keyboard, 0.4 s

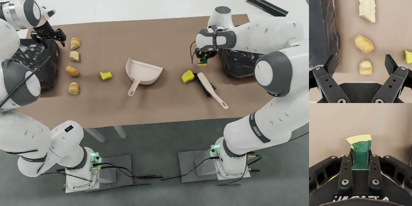R 292 909 695, -1 100 -1, 100 1 2, 28. L -531 772 679, 0 100 0, 99 0 14, 86. Camera 974, 0 91 41, 100 0 0

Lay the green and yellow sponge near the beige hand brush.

R> d2 f32 s1 e1 x28
